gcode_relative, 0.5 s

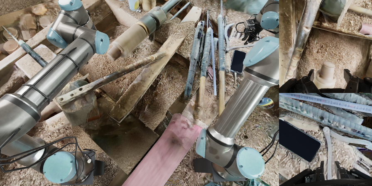R 731 -643 103, 0 0 -100, 99 12 0, 29. L 589 268 259, 16 -10 -98, 46 89 -2, 75. Camera -17 48 968, 42 1 -91, -2 -100 -2

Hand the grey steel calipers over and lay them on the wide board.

T1 G91 G1 X0.0 Y0.0 Z0.3
T2 G91 G1 X-60.1 Y-81.4 Z70.7 A-1.9 B-2.9 C-33.1 S74.4
